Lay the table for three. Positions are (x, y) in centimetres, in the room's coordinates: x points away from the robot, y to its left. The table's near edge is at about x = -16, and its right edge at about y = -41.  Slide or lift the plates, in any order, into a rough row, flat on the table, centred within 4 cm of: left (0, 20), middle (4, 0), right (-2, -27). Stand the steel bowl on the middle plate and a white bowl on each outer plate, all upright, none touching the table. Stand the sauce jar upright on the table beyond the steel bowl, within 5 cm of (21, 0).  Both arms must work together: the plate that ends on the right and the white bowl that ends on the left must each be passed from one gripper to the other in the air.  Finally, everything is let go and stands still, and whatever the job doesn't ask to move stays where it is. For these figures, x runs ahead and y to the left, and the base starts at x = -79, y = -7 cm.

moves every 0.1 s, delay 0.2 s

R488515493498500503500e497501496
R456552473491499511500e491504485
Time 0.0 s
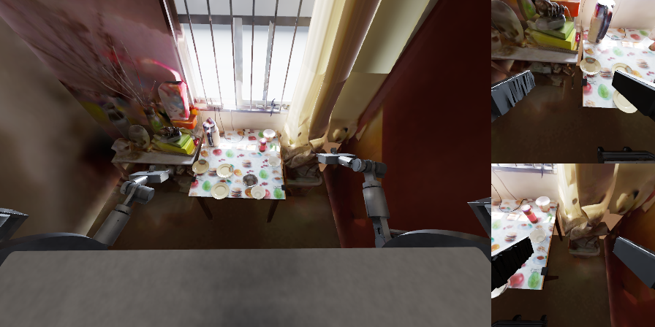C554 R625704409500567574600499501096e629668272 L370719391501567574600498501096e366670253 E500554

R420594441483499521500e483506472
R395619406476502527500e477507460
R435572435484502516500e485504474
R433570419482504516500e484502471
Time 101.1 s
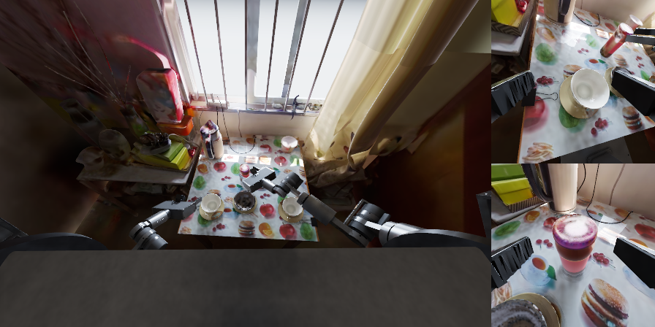C554 R504708388452550572583500556096e606664287 L432703343532565569594471483095e374660217 E500554

R514472481
R513472481
R508485489
R502497497
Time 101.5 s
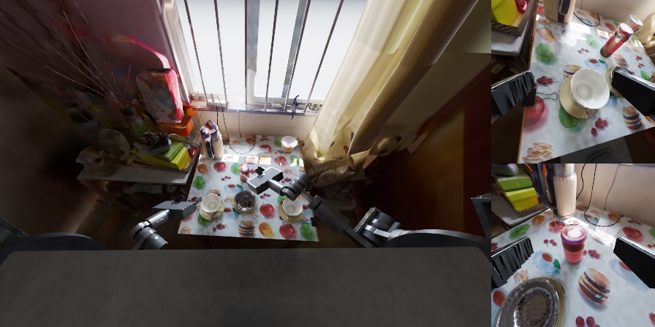C554 R510696380452550572583500556096e613667281 L432703343532565569594471483095e374660217 E500554

hold
hold
hold
hold
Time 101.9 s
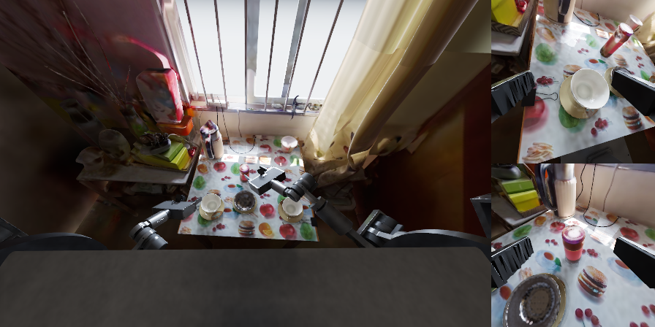C554 R511695379452550572583500556096e614667279 L432703343532565569594471483095e374660217 E500554

hold
hold
hold
hold
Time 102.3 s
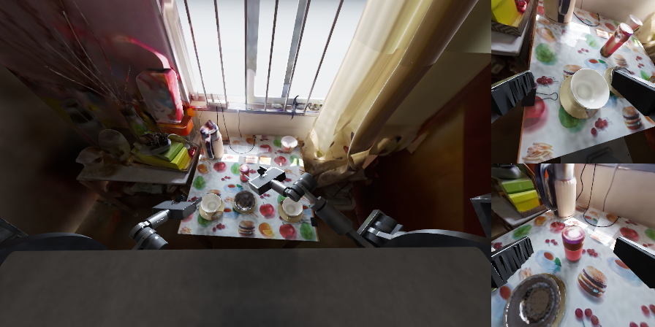C554 R511695379452550572583500556096e614667279 L432703343532565569594471483095e374660217 E500554

hold
hold
hold
hold
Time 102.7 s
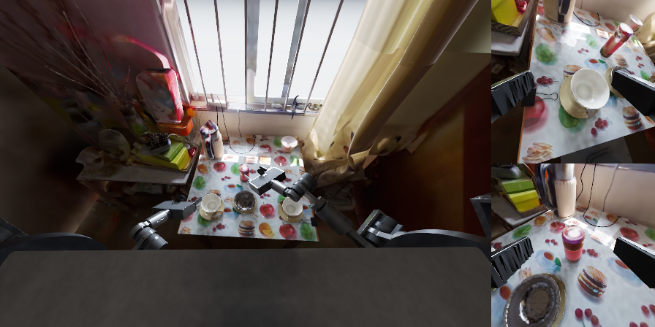C554 R511695379452550572583500556096e614667279 L432703343532565569594471483095e374660217 E500554

hold
hold
hold
hold
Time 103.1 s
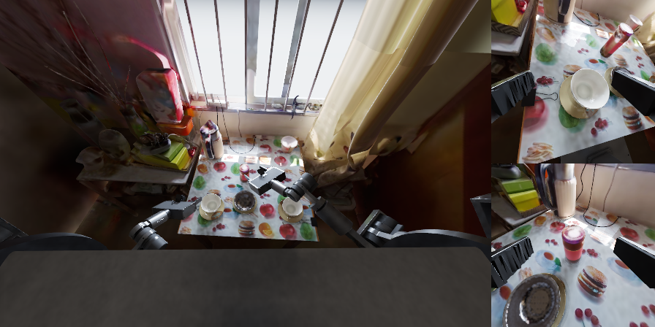C554 R511695379452550572583500556096e614667279 L432703343532565569594471483095e374660217 E500554

done
